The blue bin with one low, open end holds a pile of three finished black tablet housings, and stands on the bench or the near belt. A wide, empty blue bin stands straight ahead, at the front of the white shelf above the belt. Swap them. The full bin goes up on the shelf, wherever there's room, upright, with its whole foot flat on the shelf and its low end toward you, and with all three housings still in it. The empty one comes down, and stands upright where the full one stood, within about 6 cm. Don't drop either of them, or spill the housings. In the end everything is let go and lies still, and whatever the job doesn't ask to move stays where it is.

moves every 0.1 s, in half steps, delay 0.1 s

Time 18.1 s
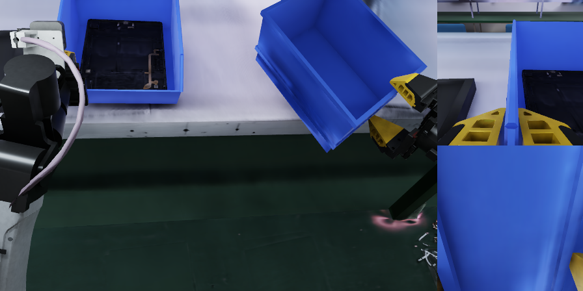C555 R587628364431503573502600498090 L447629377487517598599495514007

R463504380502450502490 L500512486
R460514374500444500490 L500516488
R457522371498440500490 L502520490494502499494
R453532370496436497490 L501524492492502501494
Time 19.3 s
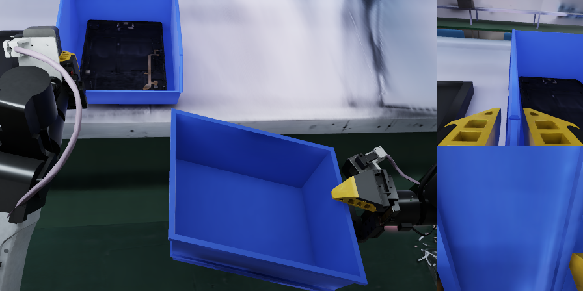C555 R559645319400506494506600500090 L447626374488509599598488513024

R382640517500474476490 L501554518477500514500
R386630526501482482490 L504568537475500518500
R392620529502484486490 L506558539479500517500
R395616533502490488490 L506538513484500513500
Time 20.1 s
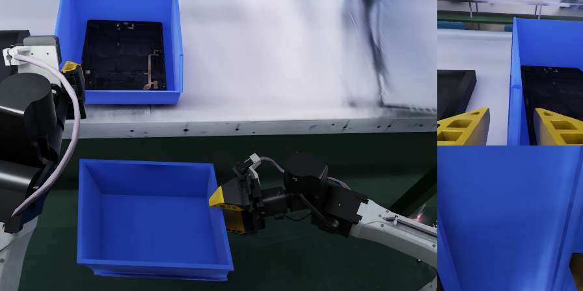C555 R520689335404523485523597500090 L447630370488517598599492514034

R399568570504512503490 L506464406
R402554577505516509490 L502456405508498501500
R405550582504518511490 L493450408512496500500
R410556590502522511490 L490456423512494498500
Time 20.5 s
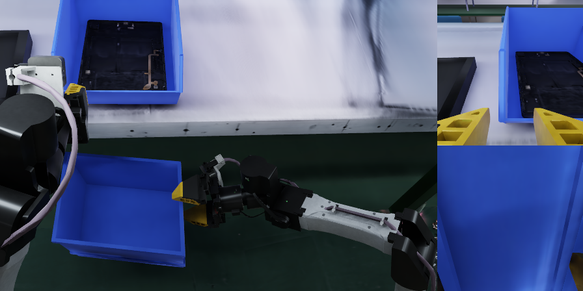C555 R503708349403524493524597500090 L451629358490520597599495512034

R413562597500524510490 L490466438511494498500
R420566602498526512490 L489478460507494497500
R426564605498530514490 L488484474505494497500
R438556605499530516490 L489484482505496497500
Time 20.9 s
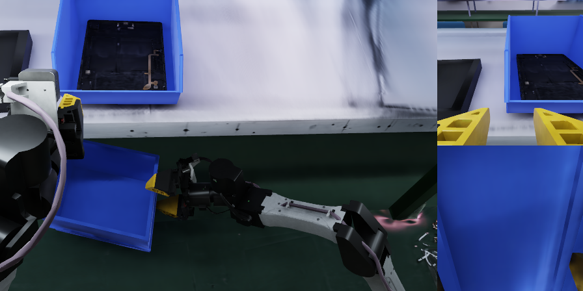C555 R487725362402520505520598498090 L451626350489518598599496512034

R446548605501530516490 L492486485507496495500
R459538590502526514490 L494488489505498495500
R465532577504522515490 L496490489505498497500
R477528555504516513490 L495490491
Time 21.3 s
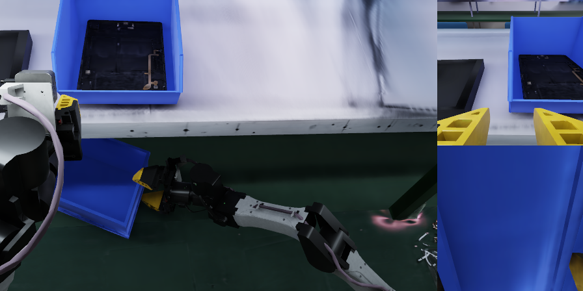C555 R478742376403516518516599495090 L450625350488517598599495513034

R484526536504512513490 L495490491
R492520523503506509490 L497492493
R495526517501506504490 L499494496
R498530514
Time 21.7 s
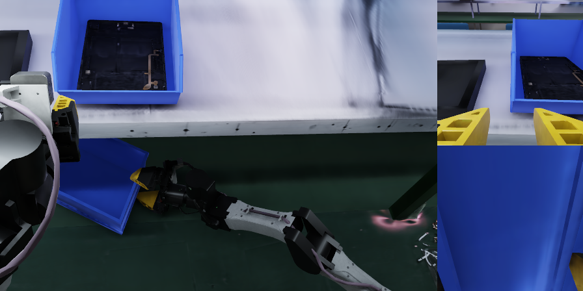C555 R475749380403511522510599496090 L449624348487516598599494514034

R500536512
R502536511
R503534509501504494490
R503534509501504494490
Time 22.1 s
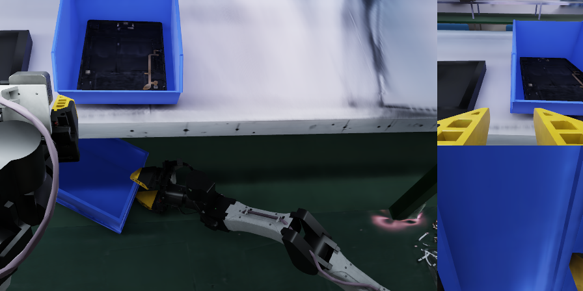C555 R474750381403508523507600496090 L449624348487516598599494514034

R503534509501504492490
R503534509501504492490
R503534509503504492490
R503532507503504492490
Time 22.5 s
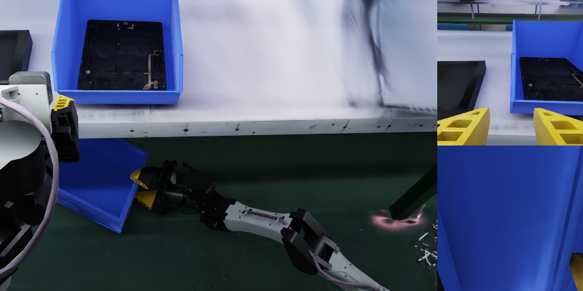C555 R474750381403507523506600495090 L449624348487516598599494514034

R503532507503504492490
R503532507501504492490
R503530507501504492490
R505530505501504492490
